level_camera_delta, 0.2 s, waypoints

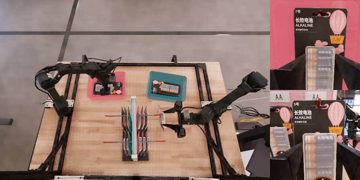R 135 794 215, -100 0 1, 1 -1 100, 56. L -189 994 489, 21 98 -1, 2 -1 -100, 50. Camera 1026, -1 91 42, 100 1 0

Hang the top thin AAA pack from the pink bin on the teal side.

R488501499500500506459 L500500500500500500459
